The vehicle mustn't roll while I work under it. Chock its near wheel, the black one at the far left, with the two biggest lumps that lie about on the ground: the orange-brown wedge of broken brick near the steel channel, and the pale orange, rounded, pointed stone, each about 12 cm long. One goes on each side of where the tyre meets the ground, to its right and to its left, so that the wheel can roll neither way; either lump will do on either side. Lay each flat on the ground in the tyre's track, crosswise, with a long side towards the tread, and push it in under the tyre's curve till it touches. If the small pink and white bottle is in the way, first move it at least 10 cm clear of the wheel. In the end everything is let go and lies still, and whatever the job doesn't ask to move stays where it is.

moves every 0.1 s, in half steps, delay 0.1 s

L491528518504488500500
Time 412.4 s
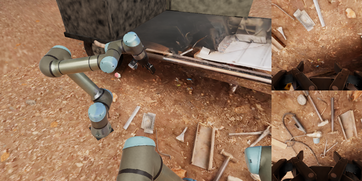C544 R647673319540587529440501580088 L524676477536588532436498577087

L481554535506476499500
L467592560513460498500
L461610572514452498500
L455624581517446499500
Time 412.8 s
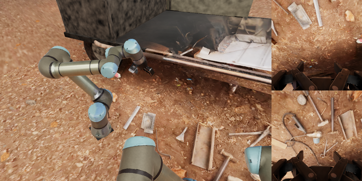C544 R647673319540587529440501580088 L519690486528585544421494561087

L455624581515446499500
L454624584515446499500
L454624584517446499500
L450618590517444499500
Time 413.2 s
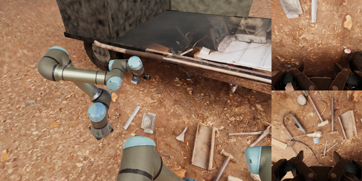C544 R647673319540587529440501580088 L510713502511580559405490530087

L445612593517444499500
L440604602515444499500
L436598604518446500500
L432588612516446501500
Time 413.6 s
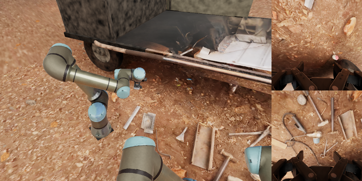C544 R647673319540587529440501580088 L500733520488573567401489494087

L429580616517446499500
L425566622515448499500
L424556623515450499500
L421546627515450499500
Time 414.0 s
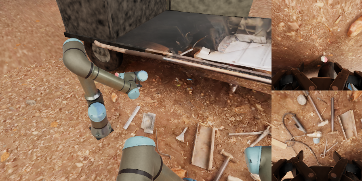C544 R647673319540587529440501580088 L486746541466566567408492461087

L420542629514450498500
L423536626514454498500
L425534618513456500500
L439528596512464501500
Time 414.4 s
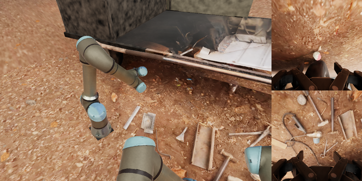C544 R647673319540587529440501580088 L472753564447561559424498435087

L450524577509472500500
L473512542504486500500
L489504519502494499500
hold
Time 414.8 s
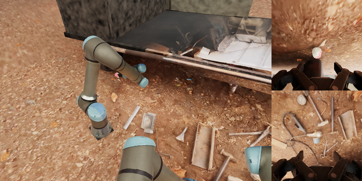C544 R647673319540587529440501580088 L466756574440559554433500426087

hold
hold
L487518515
L473538531
L458558542
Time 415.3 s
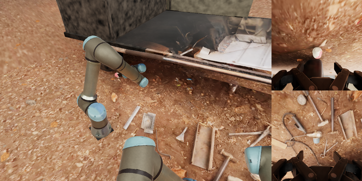C544 R647673319540587529440501580088 L464759576440559554433501426087

L455564546
L461558539
L467548533
L476532520
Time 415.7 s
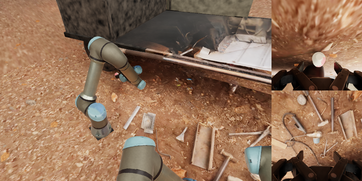C544 R647673319540587529440501580088 L457769584440559554433500426087

L481526516
L490514507500498500460
L495506504500498500460
L500500500500498500460
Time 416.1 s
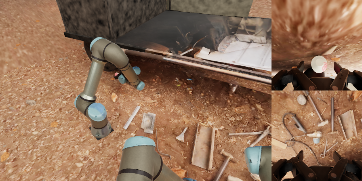C544 R647673319540587529440501580088 L455772586440559554434500425069

L500498500500500500460
L500500500500500500460
L500498500500500500460
L500500500500500500460
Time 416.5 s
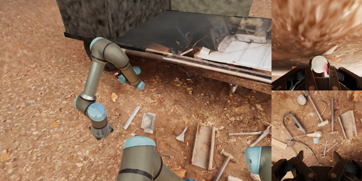C544 R647673319540587529440501580088 L455772586440559554434500425040

L500500500500500500460
L500500500500500500460
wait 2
L514486487
L528472475
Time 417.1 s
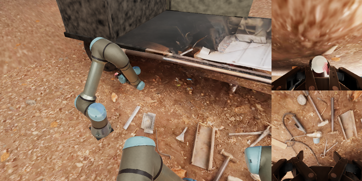C544 R647673319540587529440501580088 L455772585440559554434500425039

L550458447500498500490
L561456429500494500490
L571466397500488500490
L572478381500482500490
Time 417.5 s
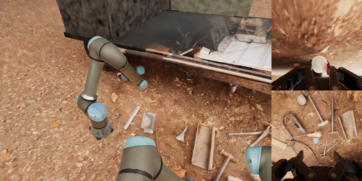C544 R647673319540587529440501580088 L465765573438559551436500423039

L574490367500478500490
L573492365500476500490
L569500372500476500490
L567504380502478499490
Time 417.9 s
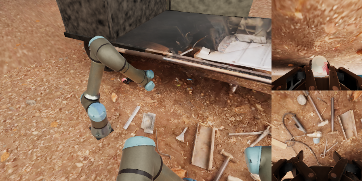C544 R647673319540587529440501580088 L478763548431559541449499414039

L552520409502486499490
L539534433501492502490
L521540461
L516538473
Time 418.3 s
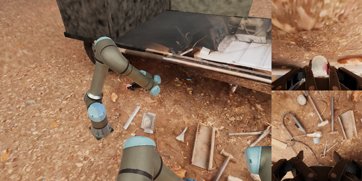C544 R647673319540587529440501580088 L486768534428558537455500411039

L507524488
L502516495
L497508499
L499508498
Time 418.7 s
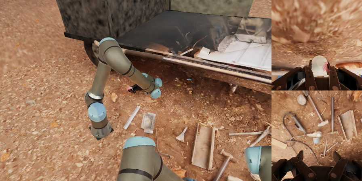C544 R647673319540587529440501580088 L487771533428558537455500411039

L499504498500500500540
L500502500500500500540
L500500500500500500540
L500500500500500500540
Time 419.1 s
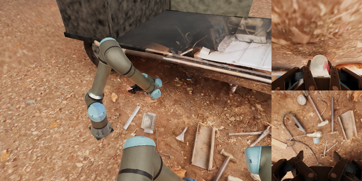C544 R647673319540587529440501580088 L487772533428559537455500411060

L500500500500500500527
L500500500500500500515
hold
hold
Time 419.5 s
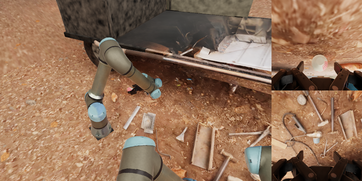C544 R647673319540587529440501580088 L487772533428559537455500411087

hold
L501480497501496502500
L502458495502490504500
L490436469502472504500
L474430446502458504500
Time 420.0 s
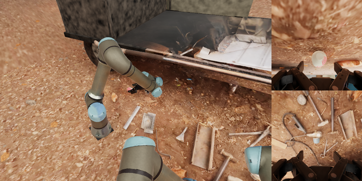C544 R647673319540587529440501580088 L487766531424557532461500408087

L451454411502442504500
L435480391501434502500
L422502378500428500500
L421502376500428500500
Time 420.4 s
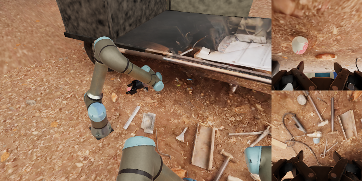C544 R647673319540587529440501580088 L476760513417556500500500400087

L425504390502426499500
L431504402504424498500
L441504428506424495500
L451504444509424496500
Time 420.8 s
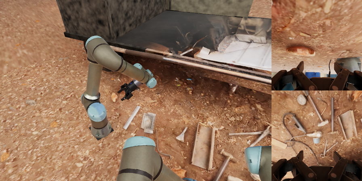C544 R647673319540587529440501580088 L463761494427557462547501412087

L462504472513424494500
L469506486513424494500
L478504510516426492500
L484504521516426492500
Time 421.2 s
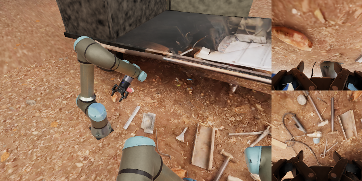C544 R647673319540587529440501580088 L457761491455564438583505444087

L489504538518426491500
L493504545518426491500
L495504549519428493500
L496502546519432493500
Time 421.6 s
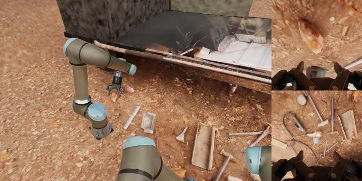C544 R647673319540587529440501580088 L456762499489573433599504488087

L496502537514444493500
L496502529513456494500
L498502514505476497500
L498500505503490501500
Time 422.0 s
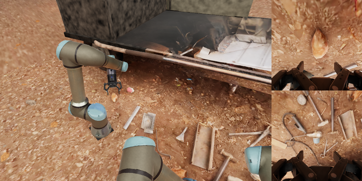C544 R647673319540587529440501580088 L455763504512579440598500519087

hold
hold
hold
hold
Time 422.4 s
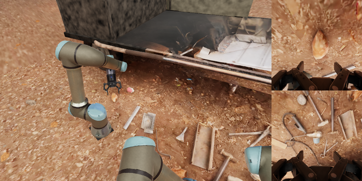C544 R647673319540587529440501580088 L455763504511579439598501519087

L499516516497502499500
L498530532494502496500
L495542545492502497500
L494542543492500497500
L494538534493500499500
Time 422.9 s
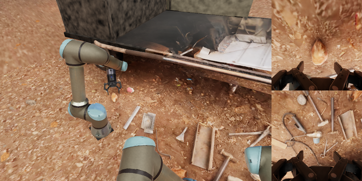C544 R647673319540587529440501580088 L454769511512576436598500518087

L495534527
L497526517
L496522515
L497512508500500500460
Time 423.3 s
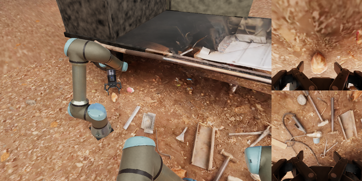C544 R647673319540587529440501580088 L454774515512575435598500518087

L497504504500500500460
L500500500500500500460
L500498500500500500460
L500500500500500500460
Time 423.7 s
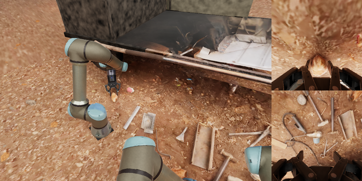C544 R647673319540587529440501580088 L454774515512575435598500518047

L499500498500500500460
L500500500500500500460
L500500500500500500460
L494488487500514500490
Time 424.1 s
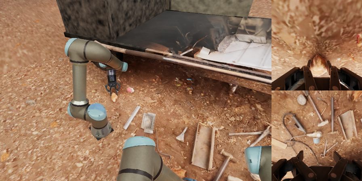C544 R647673319540587529440501580088 L454774515512575435598500518047

L486478476498528501490
L476462458498550501490
L470454452497564499490
L468456462501580497490
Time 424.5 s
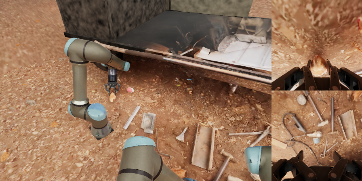C544 R647673319540587529440501580088 L450768509494574433600500491047

L469466477505586496490
L472480502507590497490
L476486516508590494490
L488494535506590495490
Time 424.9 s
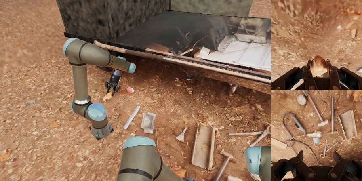C544 R647673319540587529440501580088 L445763508461577449579499439047

L497496544505590496490
L504498556504590498490
L508498558504590500490
L512498563503590501490
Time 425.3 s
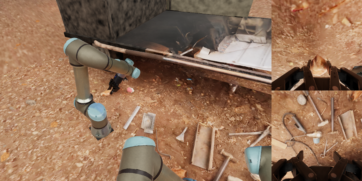C544 R647673319540587529440501580088 L445763518442579480533501406046

L515498564503590501490
L517498567501590502490
L518500569501590502490
L521500572500590504490
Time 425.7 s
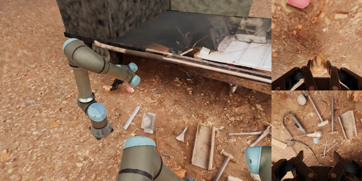C544 R647673319540587529440501580088 L448763530440579516476502403046

L521500572502590504490
L521502572502590504490
L519502573501590502490
L517504574502590504490
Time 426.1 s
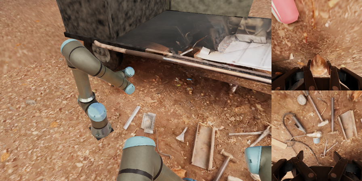C544 R647673319540587529440501580088 L453763544458577548426502432046

L516506575502588504490
L513510574502588504490
L510512577502590504490
L505518580502590504490
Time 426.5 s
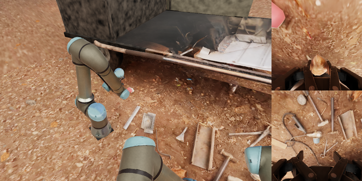C544 R647673319540587529440501580088 L456764558490576564401501483046

L502520583503590501490
L497522581503586501490
L494522580503584501490
L493520565503566501490
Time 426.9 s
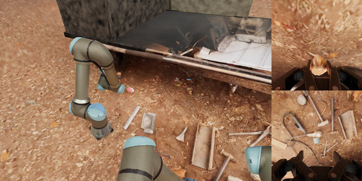C544 R647673319540587529440501580088 L456768573525575561408500539046

L496518553502554499490
L499510525500528500490
L499504512500512500490
hold
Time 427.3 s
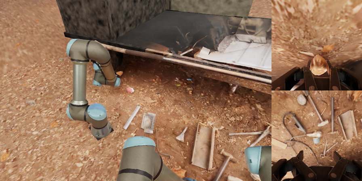C544 R647673319540587529440501580088 L456770580539575554419500559046

hold
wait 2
L495504504
L493508508
L491508513
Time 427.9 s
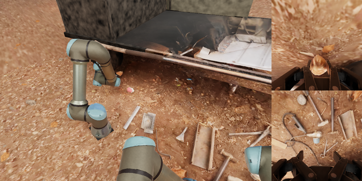C544 R647673319540587529440501580088 L455770580539575554419500559046

L493508512
L493508512
L493510512
L491508513
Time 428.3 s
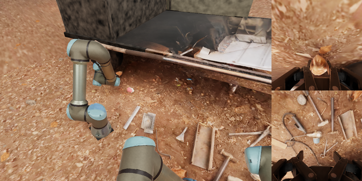C544 R647673319540587529440501580088 L454772582539575554419500559046

L491508513
L491508513
L493508512
L495506507
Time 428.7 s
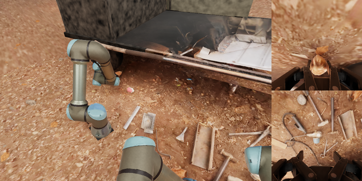C544 R647673319540587529440501580088 L452773585539575554419500559046

L497506504
L498504501
L501504502
L500504500
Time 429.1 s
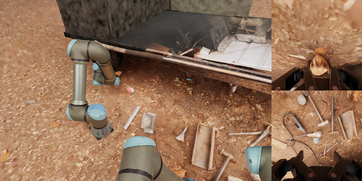C544 R647673319540587529440501580088 L452774585539575554419500559046

L500504500
L500504500
L500506500
L500506500
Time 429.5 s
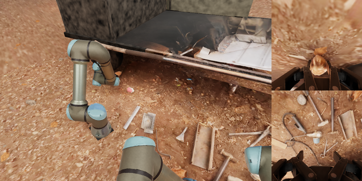C544 R647673319540587529440501580088 L452774585539575554419500559046

L500500500
hold
hold
hold
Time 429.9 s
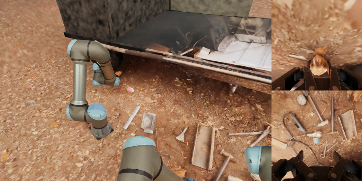C544 R647673319540587529440501580088 L452774585539575554419500559046

hold
L500498500502500499520
L500498500502500499520
L494488492500500500520
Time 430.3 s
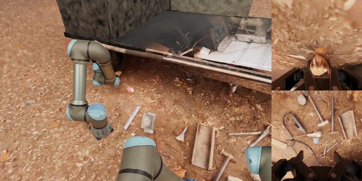C544 R647673319540587529440501580088 L452774585539574555419500559053

L489480481498500501513
L484462470500500500500
L484454466504498500500
L512464479513490500460
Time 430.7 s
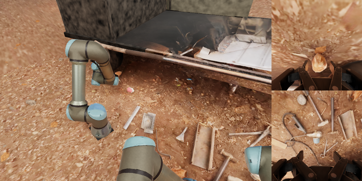C544 R647673319540587529440501580088 L450768581539574555419500559066

L541480494521484501460
L567494506524480500460
L566500508524480500460
L557514513524480500468
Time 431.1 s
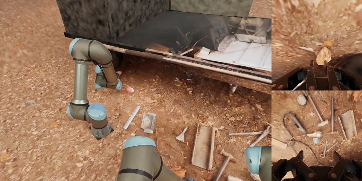C544 R647673319540587529440501580088 L459765581532565569413492548023

L544526517522482500477
L519536517516486501493
L502536519512490501500
L492528515504496500500
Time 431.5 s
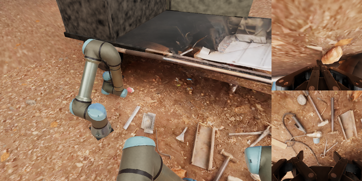C544 R647673319540587529440501580088 L464770584524557579409486538000

L492520511
L494508505
L496506502
hold
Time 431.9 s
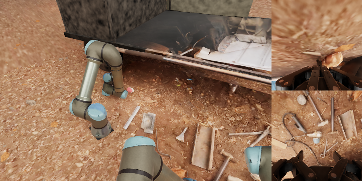C544 R647673319540587529440501580088 L463773585524556579408486538000

hold
L495500504
L488500508
L484500512
L483500510
L484500512
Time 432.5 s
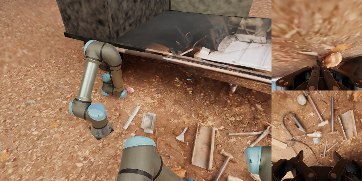C544 R647673319540587529440501580088 L461773587524556579409486538000

L483502510
L482502513
L483502510
L484502512
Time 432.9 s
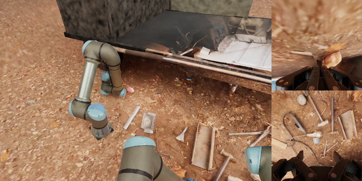C544 R647673319540587529440501580088 L458773589524556579409486538000

L483502510
L484502512
L483502510
L486502509
